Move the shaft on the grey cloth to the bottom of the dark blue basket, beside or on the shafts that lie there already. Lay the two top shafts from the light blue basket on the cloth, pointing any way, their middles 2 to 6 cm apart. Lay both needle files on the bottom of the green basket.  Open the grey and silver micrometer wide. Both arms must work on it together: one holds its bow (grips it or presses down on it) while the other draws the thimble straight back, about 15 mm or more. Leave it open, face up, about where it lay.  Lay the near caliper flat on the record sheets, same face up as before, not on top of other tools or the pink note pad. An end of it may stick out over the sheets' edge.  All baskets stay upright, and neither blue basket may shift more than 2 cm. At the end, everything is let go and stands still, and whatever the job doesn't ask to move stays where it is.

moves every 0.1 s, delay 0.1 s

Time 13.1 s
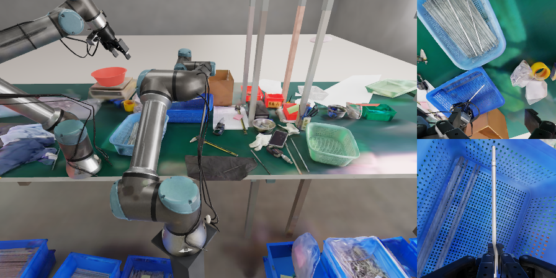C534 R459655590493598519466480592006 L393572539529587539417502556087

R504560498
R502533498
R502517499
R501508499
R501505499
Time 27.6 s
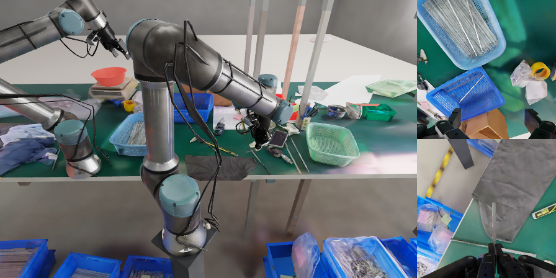C534 R553652457500600500452500588004 L393572539529587539417502556087

R503498500
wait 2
R504498502
R512496506500498500496
R524493512500496500496
R540489519500493500496
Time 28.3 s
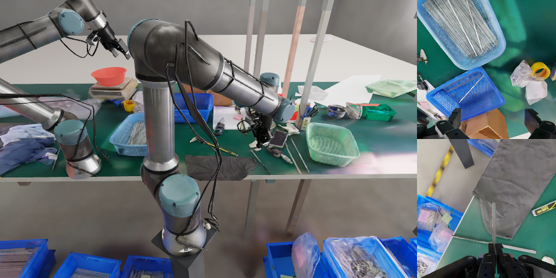C534 R555651458500600500452500587004 L393572539529587539417502556087

R556486526500490500496
R572483532500487500496
R586482537500485500496
R598482540500482500496
R607484542500480500496
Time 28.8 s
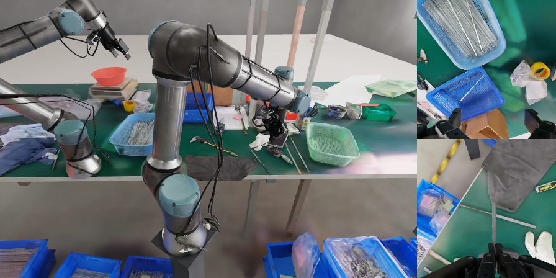C534 R573646466500600500442500582004 L393572539529587539417502556087

R614487541500479500496
R617492539500478500496
R618497535500477500496
R615502531500477500496
R611507526500477500496
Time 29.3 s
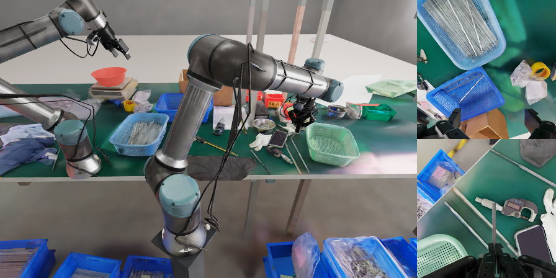C534 R607643478500600500426500567004 L393572539529587539417502556087

R604511521500477500496
R596515516500478500496
R586517511500479500496
R576519507500481500496
R564519504500483500496
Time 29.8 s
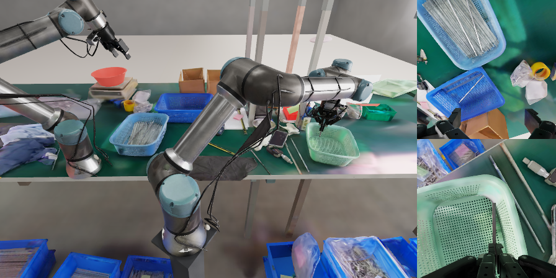C534 R637646484500600500412500548004 L393572539529587539417502556087

R553518501500486500496
R541516500500489500496
R529512499500492500496
R518508499500495500496
R510505499500497500496
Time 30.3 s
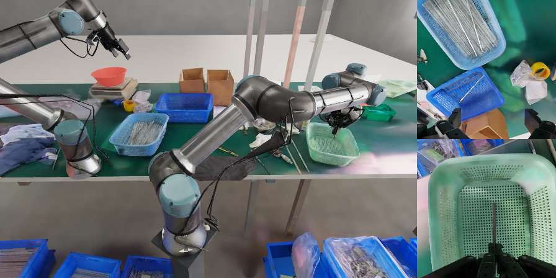C534 R653651485500600500406500535004 L393572539529587539417502556087

R505503500
R502502500
hold
hold
R501515500
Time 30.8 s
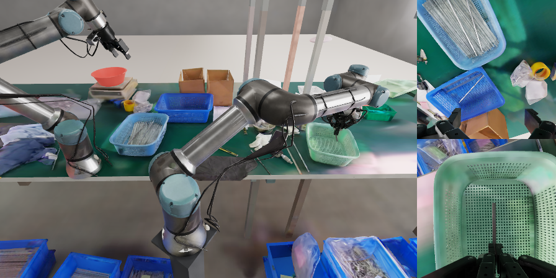C534 R655652485500600500406500533004 L393572539529587539417502556087

R502547500
R500578499500501500496
R499586498
R498570498
R497547498
R498526498
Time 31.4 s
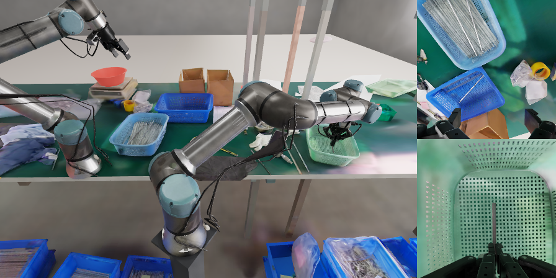C534 R655670484500600500406500534004 L393572539529587539417502556087

R498513499
R499507499
R499504500
R499503500
hold
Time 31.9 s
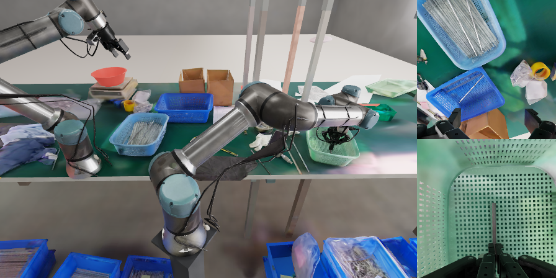C534 R655674484500600500406500534004 L393572539529587539417502556087

hold
R500501500500500500514
R500500500500500500514
R500500500500500500514
R500500500500500500514
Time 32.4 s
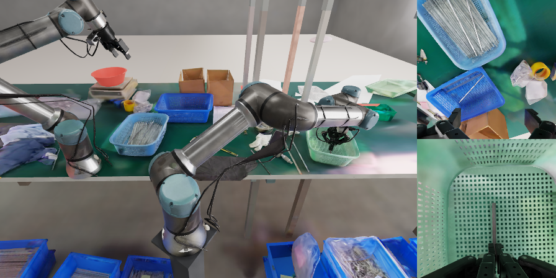C534 R654675484500600500406500534007 L393572539529587539417502556087

R500485500500500500508
R499471500
R488452499
R478435499
R461429498
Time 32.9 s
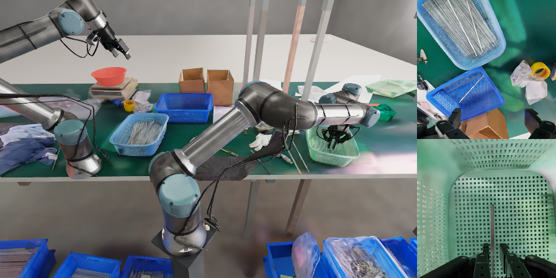C534 R654670484500600500406500534018 L393572539529587539417502556087

R446431497
R454447497
R448450496
R444451496
R455461497
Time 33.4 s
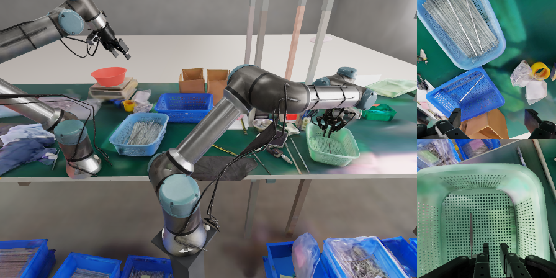C534 R641652483500600500406500534018 L393572539529587539417502556087

R467471498
R480482499
R490490500
R495493500
R497495500
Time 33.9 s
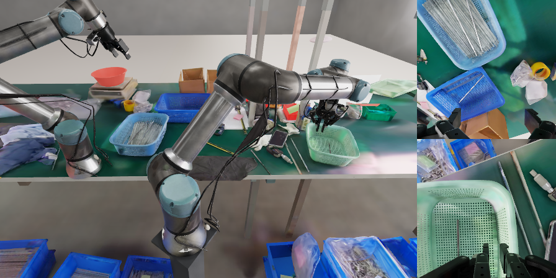C534 R631645482500600500406500534018 L393572539529587539417502556087

R498496500
R499496501
R499496501
R500496501
R500496501
R500496501
R500496501
R500496501
R500497500
R500497500
R500498500
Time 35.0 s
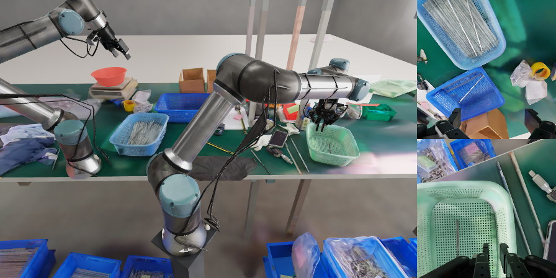C534 R631644482500600500406500534018 L393572539529587539417502556087

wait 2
R496501501
R487504503500497500500
R473508506500493500500
R455515508500488500500
R436520509500483500500
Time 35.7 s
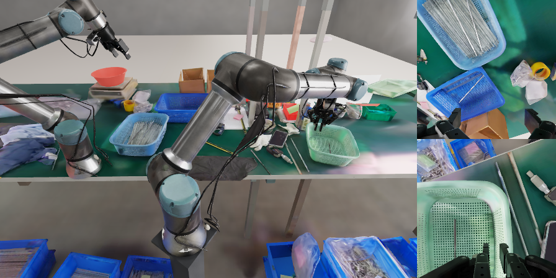C534 R628644483500600500405500532018 L393572539529587539417502556087

R418526509500478500500
R402530506500475500500
R390534501500472500500
R381536495500471500500
R377538488500471500500
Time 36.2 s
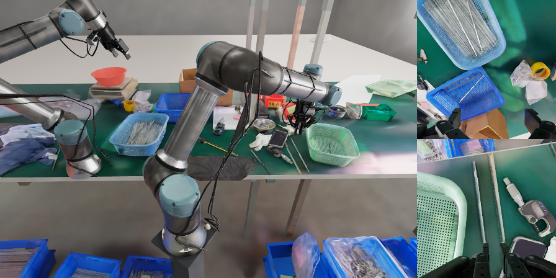C534 R604652486500600500401500510018 L393572539529587539417502556087

R378538482500472500500
R385536477500474500500
R396532475500476501500
R413527475500480501500
R435520480500485501500
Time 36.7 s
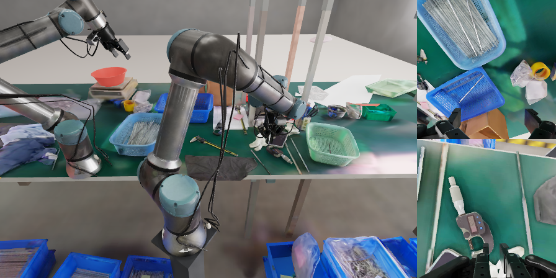C534 R569662481500600500402500482018 L393572539529587539417502556087

R457514486500490500500
R475508491500494500500
R487505495
R494503497
R497502498
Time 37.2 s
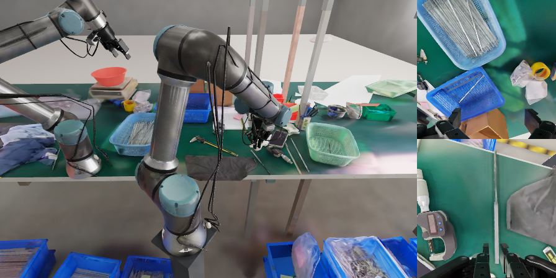C534 R556666477500600501404500472018 L393572539529587539417502556087

R498501499
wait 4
R499509500
R498523499500499500500
R497530499
R497528498
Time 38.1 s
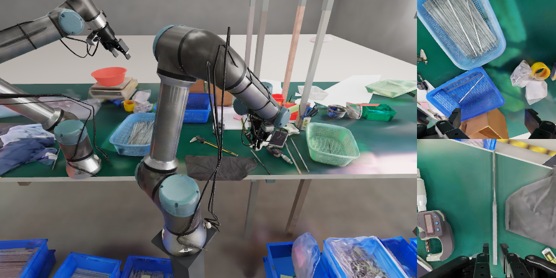C534 R556668477500600501404500471018 L393572539529587539417502556087

R497521499
R498513499
R499508499
R499505500
R500503500
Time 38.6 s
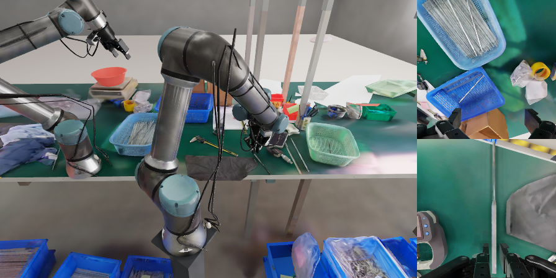C534 R555673477500600501404500470018 L393572539529587539417502556087

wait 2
R500502500
R500502500
R500503500
R500504500
R500504500
R500505500
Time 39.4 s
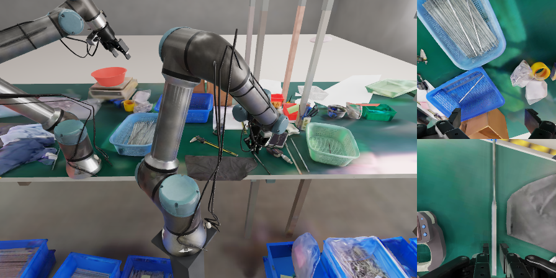C534 R555674477500600501404500470018 L393572539529587539417502556087

R500505500
R500504500
R500504500
R500503500
R499503500
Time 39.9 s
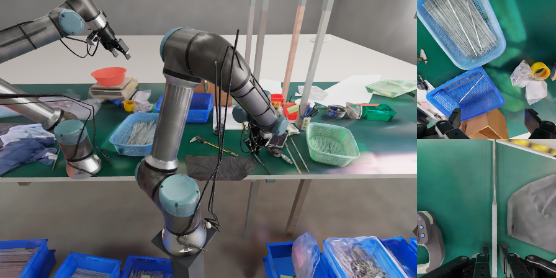C534 R555676477500600501404500470018 L393572539529587539417502556087

R499503500
R499503500
R500503500
R500503500
R500503499
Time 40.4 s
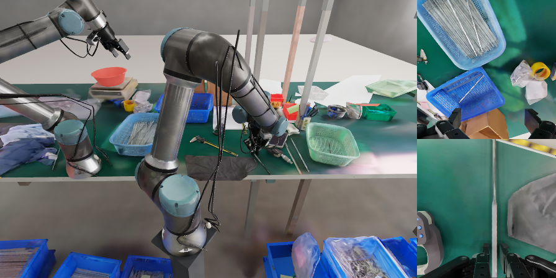C534 R555676477500600501405500470018 L393572539529587539417502556087

R500500500
hold
R500499500
R499498500
R499497500
R499496500
R500495500
R501495501
R502495501
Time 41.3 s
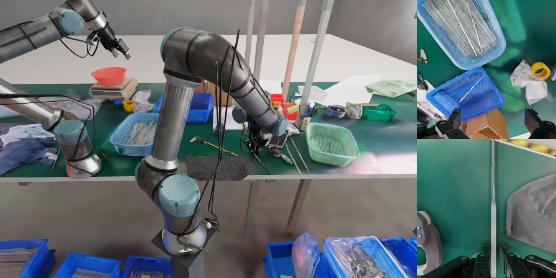C534 R554676476500600500405500470018 L393572539529587539417502556087

R501497501
R501500500
R501502500
R501502500
R500502500
R500502499
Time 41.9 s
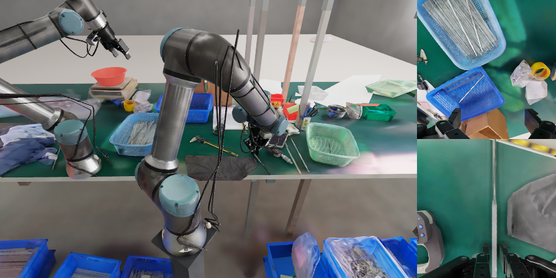C534 R555676477500600501405500470018 L393572539529587539417502556087

hold
hold
hold
R500500499499500500482
R501500499499500500482
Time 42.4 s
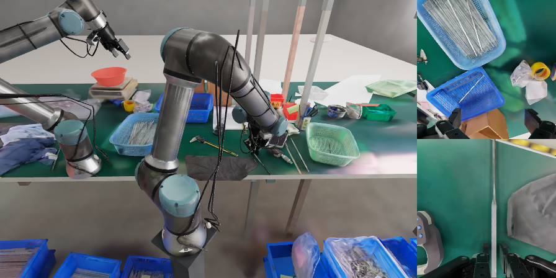C534 R555676477500600501405500470018 L393572539529587539417502556087

R500500499499500500482
hold
R500499501500500500491
R500499501500500500494
R500499501500500500494
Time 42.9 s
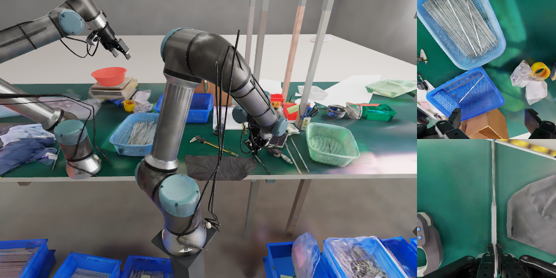C534 R555676476500600500405500470006 L393572539529587539417502556087

R500499502500499500494
R500485502
R500470502
R509449503
R517432505
R534428509
R549428512
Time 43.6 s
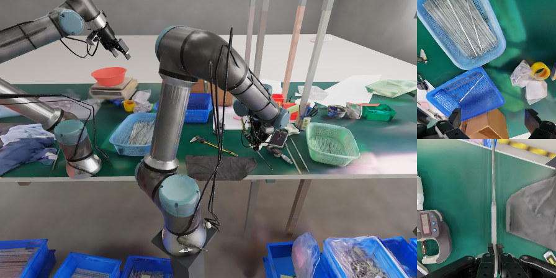C534 R556667477500600499405500470006 L393572539529587539417502556087

R542446510
R532463507
R519478504
R510489502
R505495501
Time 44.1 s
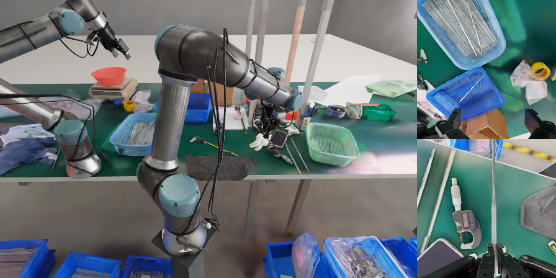C534 R567652479500600500405500469006 L393572539529587539417502556087

R502497501
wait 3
R503499501500501500494
R511498505500502500494
R523495511500505499494
R539493517500507499494
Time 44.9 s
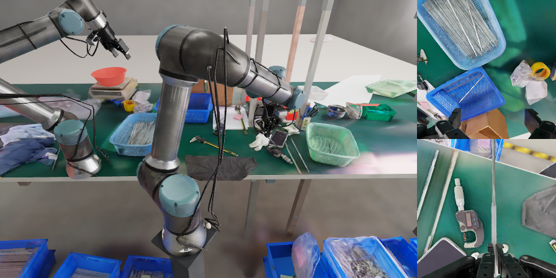C534 R568651480500600500405500470006 L393572539529587539417502556087

R554491524500510499494
R568489529500513498494
R580489533500515498494
R590489535500517498494
R597491535500519498494
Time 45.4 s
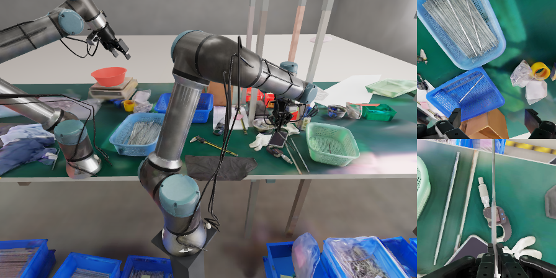C534 R585648488501600500402501480006 L393572539529587539417502556087

R602493533500520497494
R604496530500521497494
R603500526500522497494
R599503521500522497494
R594506516500522497494
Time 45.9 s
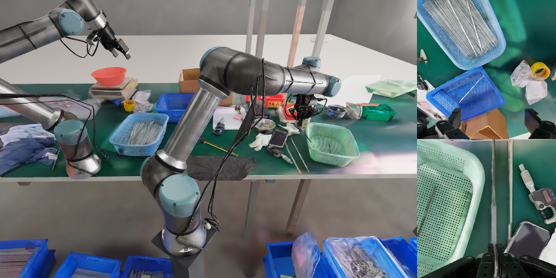C534 R615646497504600499400504501006 L393572539529587539417502556087

R587509511500521497494
R578511507500520497494
R569512503500519497494
R559513500500517498494
R548512497500514498494
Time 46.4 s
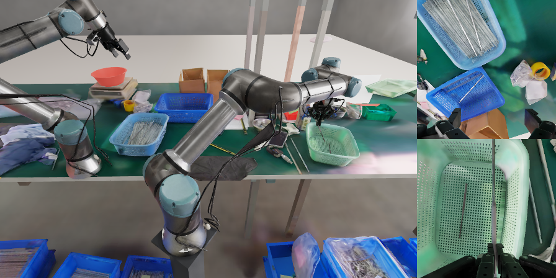C534 R640648501507600498403507522006 L393572539529587539417502556087

R538511496500512499494
R527508496500508499494
R517506497500505499494
R510504498500503500494
R505502499
